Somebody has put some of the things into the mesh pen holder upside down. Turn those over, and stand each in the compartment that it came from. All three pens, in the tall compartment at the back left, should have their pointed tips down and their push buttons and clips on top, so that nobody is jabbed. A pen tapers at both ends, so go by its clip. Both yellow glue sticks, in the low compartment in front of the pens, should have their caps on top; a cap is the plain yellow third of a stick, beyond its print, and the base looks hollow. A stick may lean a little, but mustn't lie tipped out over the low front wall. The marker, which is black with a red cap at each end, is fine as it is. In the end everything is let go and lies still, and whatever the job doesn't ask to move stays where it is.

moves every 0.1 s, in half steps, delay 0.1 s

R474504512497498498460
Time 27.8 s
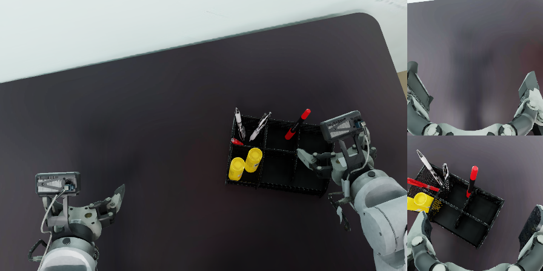C573 R558743324470560574593499538121e597737210 L443738298497559581600498506121e460732177

R447506527493494496460
R429504533491492495460
R430502535492494493460
R427502536494492494460
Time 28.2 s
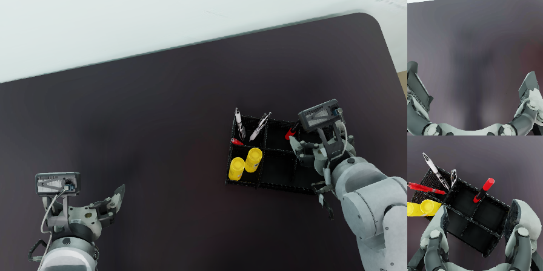C573 R548745329471565570591498540070e593737218 L443738298497559581600498506121e460732177

R452500523497494498466
R454500522495496497482
R444506527491496495493
R427504533493492496500
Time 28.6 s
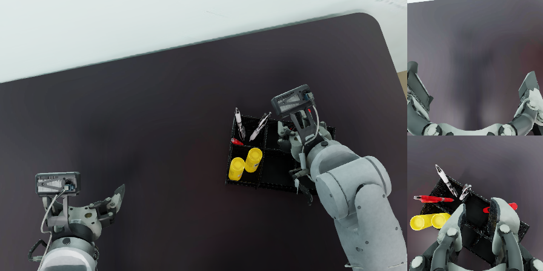C573 R538746334471569566590496544030e587736228 L443738298497559581600498506121e460732177

R452500523497494498500
R454502522495496497500
R448506525493496496500
R442502526493494496500e475478550
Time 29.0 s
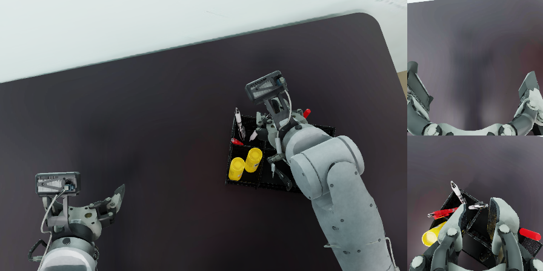C573 R529747339470572563588496546029e581734236 L443738298497559581600498506121e460732177

R454500522496494495500e481478544
R473498514
R478500510497498498500
R477502512
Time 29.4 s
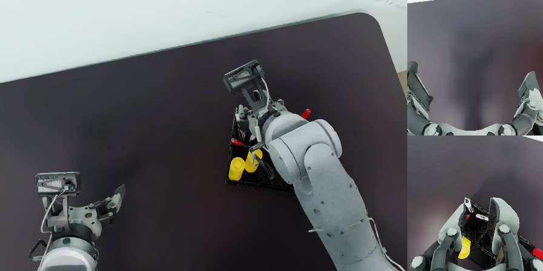C573 R520748343470575559587495550029e576730244 L443738298497559581600498506121e460732177

R477500512498498499500
R482500508
R483500506498498499500
R484500507
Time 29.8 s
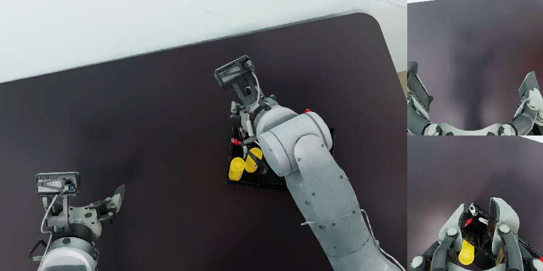C573 R516749345471577557586495551029e573728247 L443738298497559581600498506121e460732177

R484498507498498499500
R484500507
R488500505
R493500500
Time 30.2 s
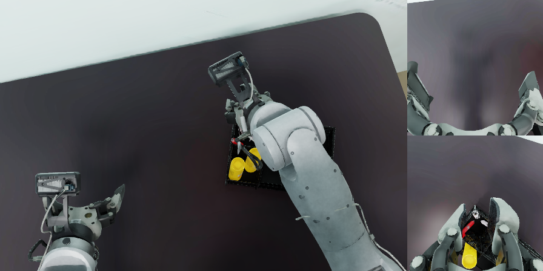C573 R514749346471577556586496551029e572727249 L443738298497559581600498506121e460732177

R497498501
Re505496508
hold
hold
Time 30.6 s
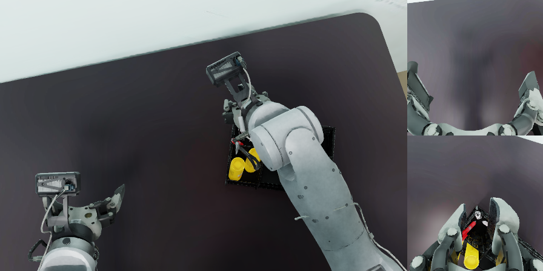C573 R513749346470577556586496552029e572726249 L443738298497559581600498506121e460732177

hold
hold
R502518497499500497500
R504538493
R507546488
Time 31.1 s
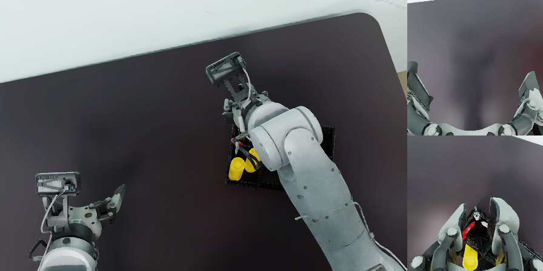C573 R513750346471577556585495552029e572727249 L443738298497559581600498506121e460732177

R508544486
R506534490
R505528491
R504524493
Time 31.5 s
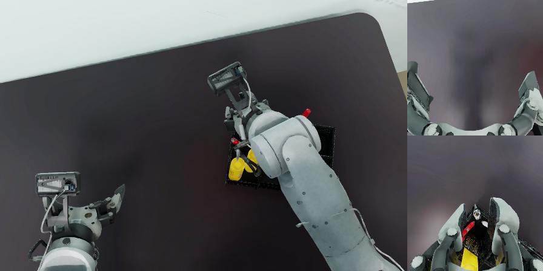C573 R514757345471578556586495552029e574729246 L443738298497559581600498506121e460732177

R504520493
R504518493
R504518493
R503518495
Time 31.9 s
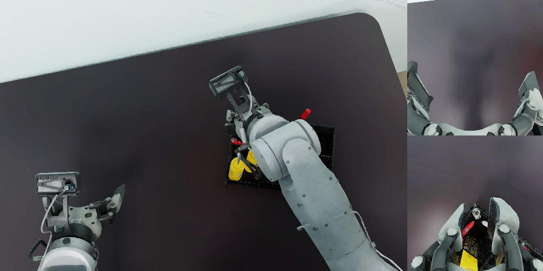C573 R515760344471578556586495551029e575729245 L443738298497559581600498506121e460732177

R503516495
R500510496
R500506496
R499504497
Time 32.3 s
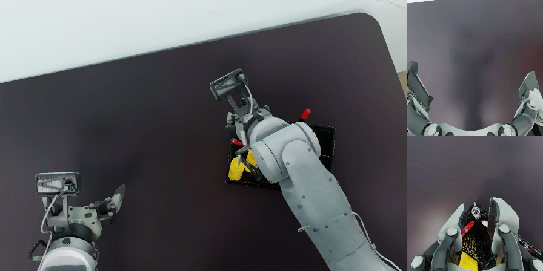C573 R515762343471578556586495551029e575730244 L443738298497559581600498506121e460732177

R499504497
R499504497
R499502497
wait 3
R501500498500500500472 L500500500500500500460
R500500500500500500472 L500500500500500500460
R500500500500500500485 L500500500500500500460
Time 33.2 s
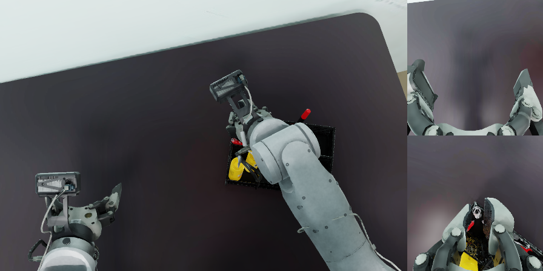C573 R515763343471578556585495552013e575730244 L443738298497559581600498506098e460732177

R500500500500500500491 L500500500500500500460
R500500500500500500491 L500500500500500500472
R500500500500500500491 L500500500500500500487
hold
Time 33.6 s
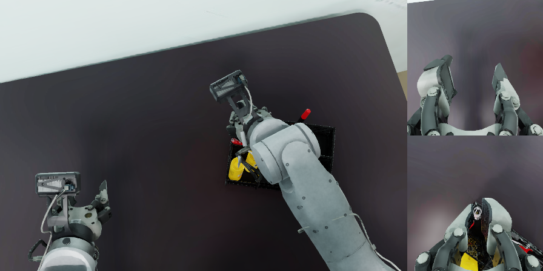C573 R515763343471578556585495552010e575730244 L443738298497559581600498506051e460732177

hold
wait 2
R503480499
R503462499501500503491
R511438502502502513491
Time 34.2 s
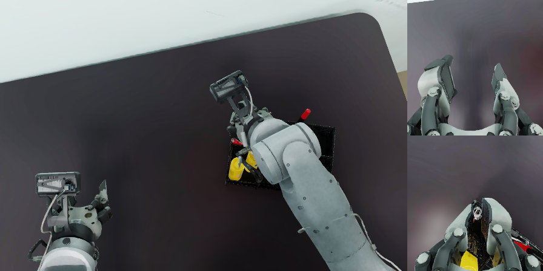C573 R516761342471578555585495552010e575730244 L443738298497559581600498506049e460732177

R521428501502504520491
R519454504505504512491
R523460500503506518491 L503500502499500497500
R530448497501506529491 L507500504500500496500
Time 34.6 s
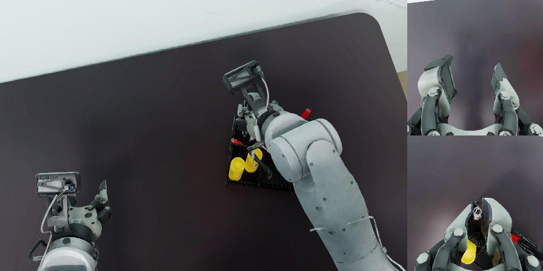C573 R518750342464574557586504550010e577731243 L443738298497559581600498505049e460732177

R531456502504506521491 L507498504
R532458501503506523491 L518498508500502488500
R532446498502506532491 L533496515500502477500
R533458503503508523491e522506487 L523496512499500483500
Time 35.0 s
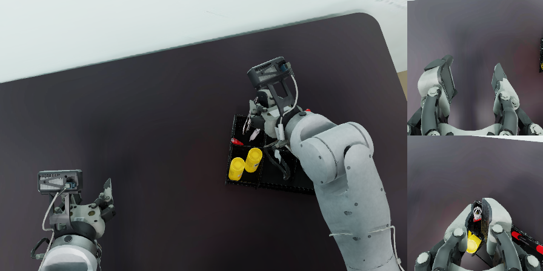C573 R523740342452565559586520547010e580732239 L447737300502559581599491504049e461733178

R524468498501508522491e519508483 L530494516499500478500
R523466493500510531491 L547494523501502468500
R521474492496514537491 L554492527501504463500
R510490487492512537491 L553494524498502464500
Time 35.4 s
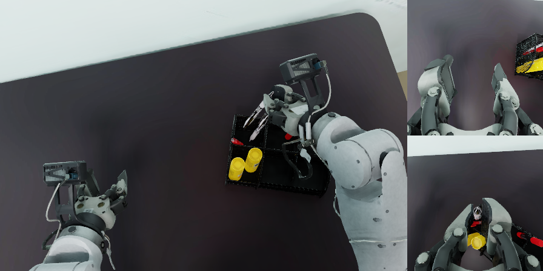C573 R528732341444554563583537542010e581734235 L455736303515558580596471503049e465733184

R502498485490512536491 L552492526498502464500
R504498486490514536491 L554492527500504465500e511498525
R503498483489512538491 L552492526500502465500e507498520
R503498483489512538491 L555494525498502464500
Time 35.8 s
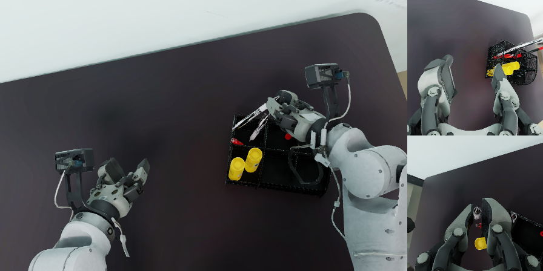C573 R529730338436542565573560533010e577736227 L466735309531552579585447502049e470733190

R504500486490514536491 L556492527499504462500
R502500485490512536491 L555492525501504463500
R502500485489512538491e484500460 L552492526498502464500e503498514
R504498486490514536491e490500459 L555492525498502464500e496498511
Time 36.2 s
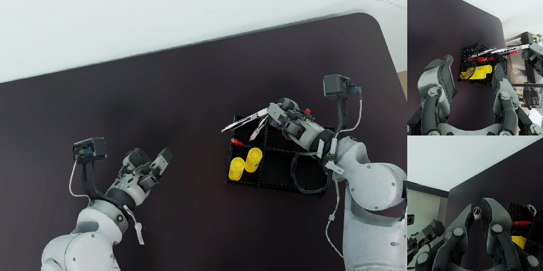C573 R529729335432529568556580522010e571736219 L478733314546542578567426500049e474732194

R505502484490512533491 L553494524499504467500
R503502483488512535491 L555496525498504464500
R505500484489514538491 L555492525499502462500
R503500490494508522491e517504475 L530496516501502479500e508498507
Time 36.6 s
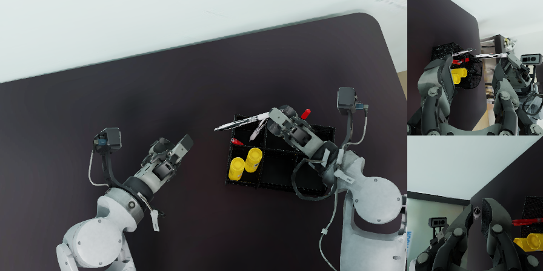C573 R529729332432516572535593512010e568736211 L489731319557529577546411499049e477732197

R503502490494508522491e528506477 L532496517501502479500e507498509
R502504492496504511491e514502485 L522498511499502486500e497500505
R500508496e511502493 L512500503499500495500e496500500
R500498493497504517491 L521496512499500486500
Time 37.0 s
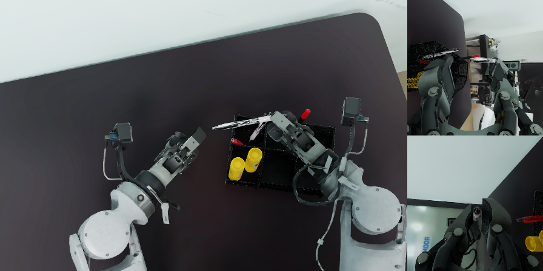C573 R530729331434510574524597507010e569736207 L495731321562521576534406499049e478731198

R502500492496504514491e500498484 L523496512499502486500e503498507
R502504492494508518491e499498478 L531496514500502481500
R501500494496506514491 L522496511500502484500
R500504493496504511491 L528498512499502483500
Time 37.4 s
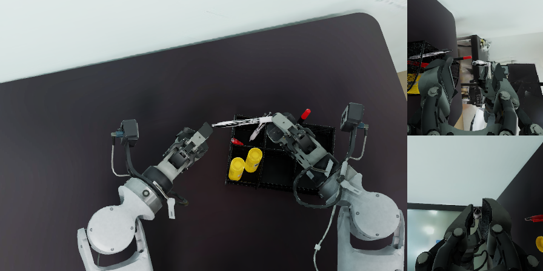C573 R530728330436505577513599505010e569736204 L499730323564515575524403499049e479731200

R500500496496504514491 L527494514500500481500
R503500495496504514491e522502487 L528494512500502481500e486502503
R502502497497504510491e534506490 L519498511499502486500e471506501
R499508495 L513506505
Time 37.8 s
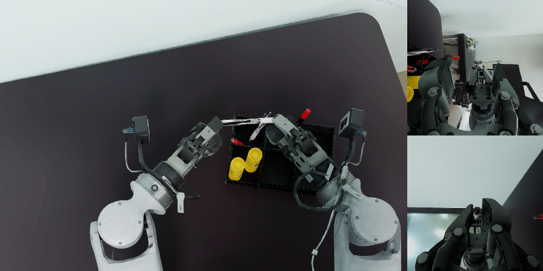C573 R530727329438500578503600503010e569735202 L504728326566506575511401499049e481730201

R499504497 L514500504499502495500
L513498505501500491500
Re525504501 L512498507501500491500e477504500
Re530504501 L512498507498500492500e469504500
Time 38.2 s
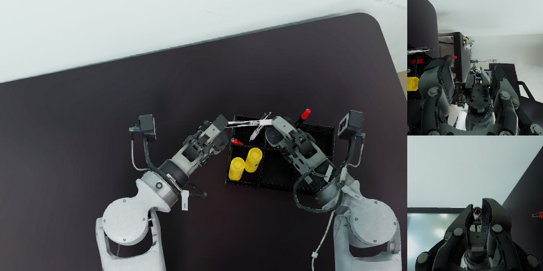C573 R530728329438500579502600502010e572736201 L507728327567502574505400499049e479730202

R499504497 L514504504499502495500
L512500503
L505500503
L503498502e488502500
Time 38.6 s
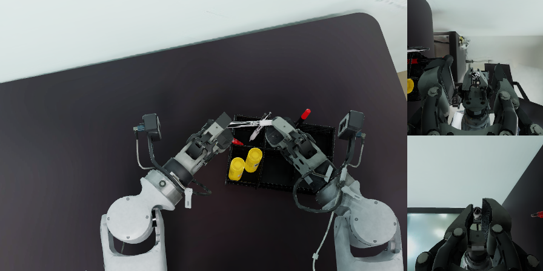C573 R530728328438501578503600502010e575736201 L509729328567500574501400500049e476731202

Le488502500
hold
hold
hold
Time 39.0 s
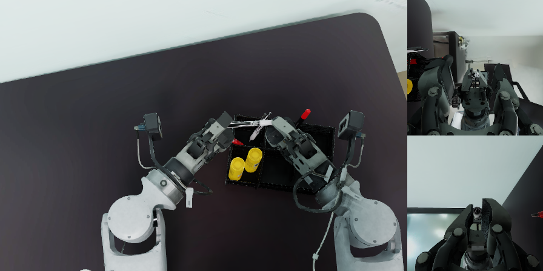C573 R530728328438500578503600502010e575736201 L509728328567500574501400499049e475731202

hold
L499498497501500498460
L500496493500500500460
L500498493500500500465
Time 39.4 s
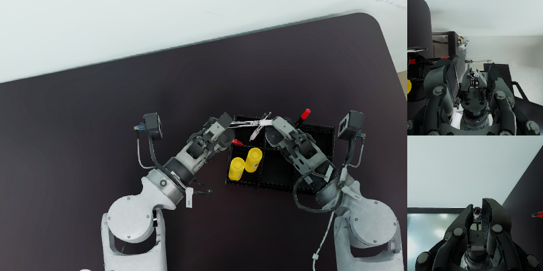C573 R530728328438500578503600502010e576736201 L509728328567500574500400499026e474731202

L500498496500500500484e489502496
L501500498500500500491e488502497
L501500498502502501491
L501500498502502501491
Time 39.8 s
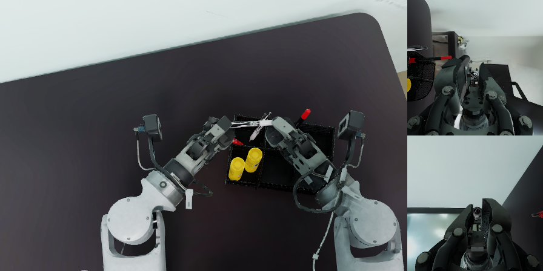C573 R530728328438500578503600502010e576736201 L509728327567500574500400500011e473731201

hold
hold
R502500501500500500539
R502500501500500500539
R502500501500500500530
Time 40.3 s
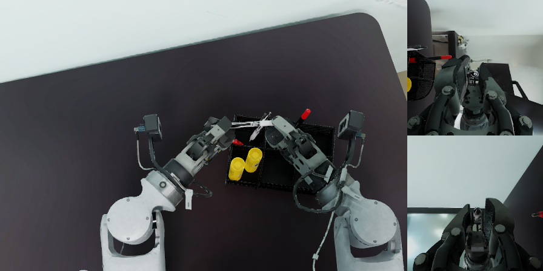C573 R530728328438500578503600502028e576736201 L509728327568500574500400499011e473731201

R500500500499500502511
hold
hold
hold
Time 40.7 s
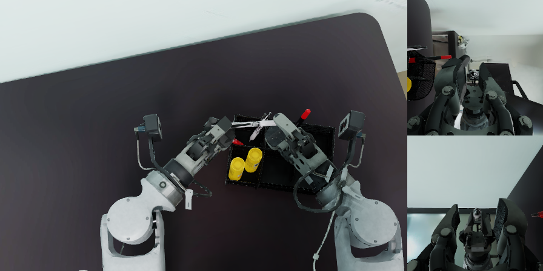C573 R530728329438500578502600501048e576736201 L509728327568500574500400499011e473731201

hold
R527500502 L499500502499500502491
R554500504 L501500503500500504491
R571502505 L503500507501502514491
R570500504 L504500509502504524491
R543502502 L501494505501502517491e472498511
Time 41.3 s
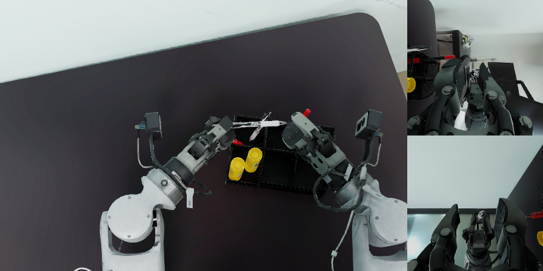C573 R540728329438500578501600501048e579737202 L510729328568505573507400499011e471731203

R516502500 L503496507501504522491e469496517
L506502510501508533491
L505494515504508537491
L505492515504508537491
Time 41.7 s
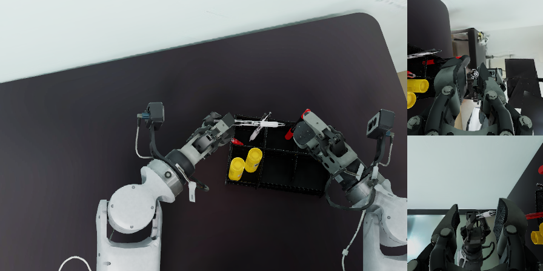C573 R544728329438500579502600501048e581737202 L510729329569518570526404498011e465730207

L508494514504508537491
L507494516504508537491
L506496513504508537491
L505496515504508537491
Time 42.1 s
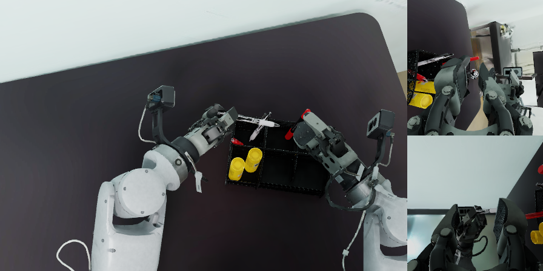C573 R544728329438500579502600501048e581737202 L512729332566535567551414495011e459727214

L505498515503508539491
L505498515503508539491
L505498515504508537491
L505498515504506537491
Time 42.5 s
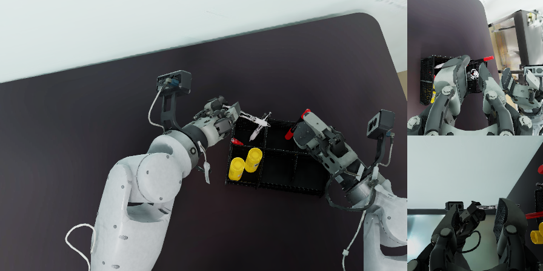C573 R544728329438500579502600501048e581737202 L513729335558550564572431489011e455722222

L505498515503506539491
L505496515502508536491
L501496510501504522491
L498498511503504523491
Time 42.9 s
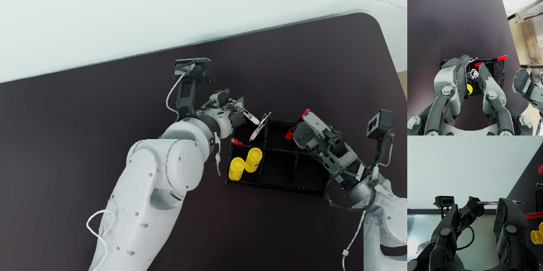C573 R544728329438500579502600501048e581737202 L514728337547562562586451485011e453716231

L500502512502506532491
L503496511501504522491e509482524
L504496509501502517491e510486518
L505500508502502520491
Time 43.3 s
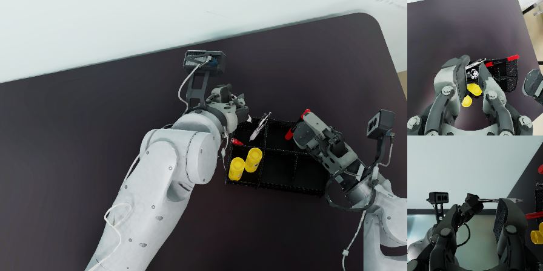C573 R544728329438500579502600501048e581737202 L514729339538569561592466481011e453712235

L504496505502502513491
L503496502
hold
hold
